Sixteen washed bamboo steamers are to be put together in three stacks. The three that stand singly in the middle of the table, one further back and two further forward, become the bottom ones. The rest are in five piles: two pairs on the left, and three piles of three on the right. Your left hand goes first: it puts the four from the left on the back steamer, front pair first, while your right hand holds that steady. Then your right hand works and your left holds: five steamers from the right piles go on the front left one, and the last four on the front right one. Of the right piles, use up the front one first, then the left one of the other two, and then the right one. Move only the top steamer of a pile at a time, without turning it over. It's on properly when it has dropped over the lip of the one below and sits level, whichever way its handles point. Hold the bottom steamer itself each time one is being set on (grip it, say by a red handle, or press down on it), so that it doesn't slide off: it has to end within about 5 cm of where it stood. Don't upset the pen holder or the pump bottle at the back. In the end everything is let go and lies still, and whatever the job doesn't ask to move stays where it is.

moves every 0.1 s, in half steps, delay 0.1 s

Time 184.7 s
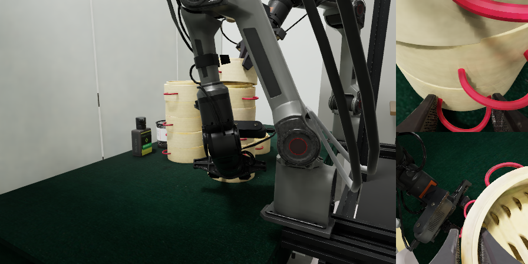C512 R529496428448578464456512589016 L523561424513556582599499484043

R495504484
R498508484506498495490
R502512486509498496490
R502516486509498496490
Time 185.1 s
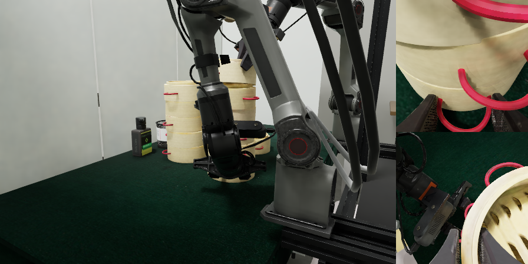C512 R528496426449579466456510589016 L523561424513556582599499484043

R504518485509500496490
R502518486511500494490
R503518488512500496490
R504520492512500496490
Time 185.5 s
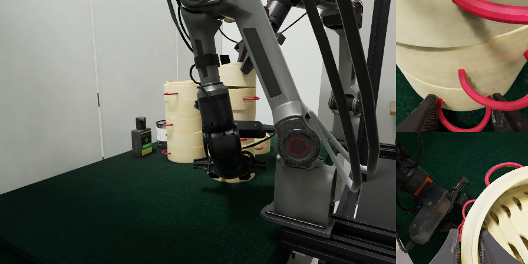C512 R528498425450582471456505590016 L523561424513556582599499484043

R504520495512500496490
R503518500509500496490
R502518506508502494490
R502518509508502494490
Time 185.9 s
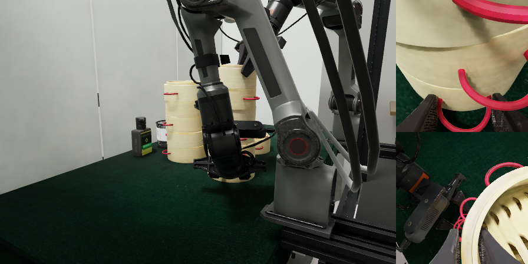C512 R528499425450583474455501589016 L523561424513556582599499484043

R502518509508502494490
R502518509506502495490
R502516509506502495490
R502516509505502494490
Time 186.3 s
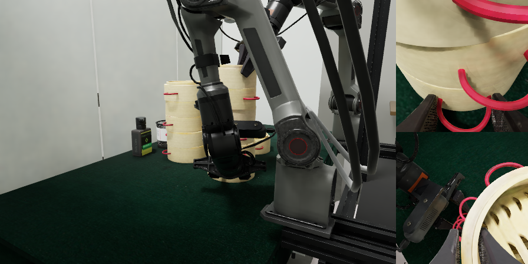C512 R528499425450583475456501590016 L523561424513556582599499484043

R502518509505502494490
R500516507506500495490
R502516506506500495490
R502516506506500495490
R502516506506500495490
R500516507506500495490
R500516507506502495490
R502516506506500495490
R502516506505500496490
R502516506504500495490
R502516506504500495490
R502516506505500496490
R504516505505500496490
R504516505504500495490
R502516506504500495490
R502516506504500495490
R504514505505500496490
R504514505505500496490
R504516505504500495490
R502516506504500495490
R502516506504500495490
R504516505505500496490
R502510503505500496528
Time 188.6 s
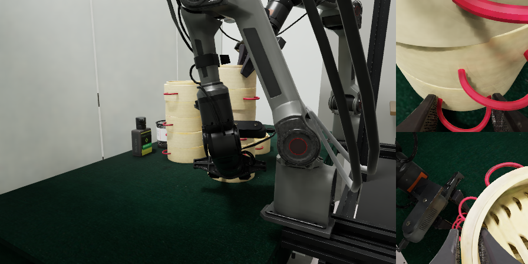C512 R528500425450583475456500590016 L523561424513556582599499484043

R500504503504500495528
R498502504504500495520
R500500503
R501488502502500499500
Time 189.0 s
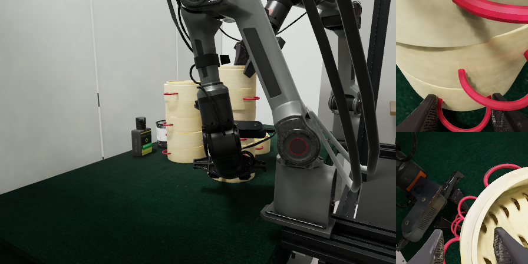C512 R528499426451584476456500590041 L523561424513556582599499484043

R501478502500500503500
R500452500496500508500
R500430503494502512500
R501436504496502511500
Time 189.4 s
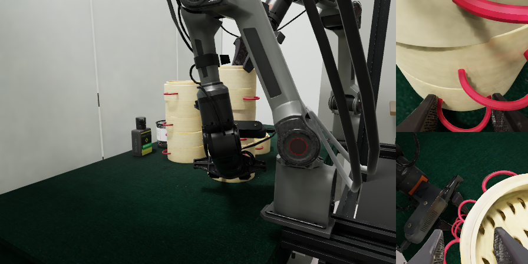C512 R527495425449583475456500590041 L523561424513556582599499484043

R501436514493506510500 L500502500499500498521
R501438522490510507500 L500500500499500498521
R497454542486522501500 L500500500499500498518
R493468560482532493500 L500490507506498498500
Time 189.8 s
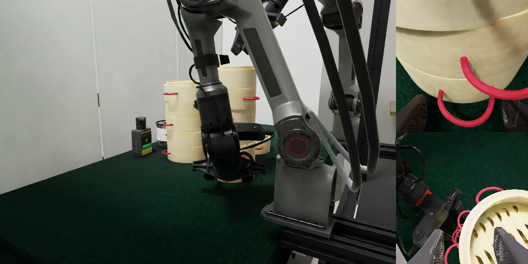C512 R527485426444578473458501591041 L522563422513559580599500483061

R488488577480540487500 L502480503508498497500
R490502580480542483500 L500472497508498497500
R493508580477542482500 L498458481509500498500
R496514581478542481500 L499448466509500498500
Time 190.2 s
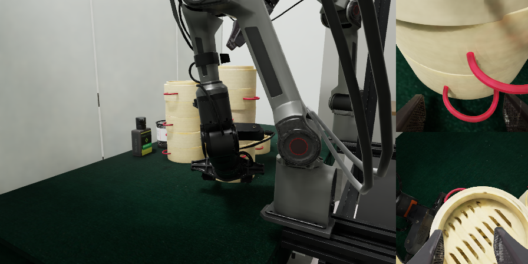C512 R524483439442579478481513597041 L520562421511559580599501485062

R496518585480542483500 L502448463505504506500
R496520585481544484500 L506452468502506513500
R498522587482544486500 L506458481500508523500
R496524588485544486500 L503462490498508531500
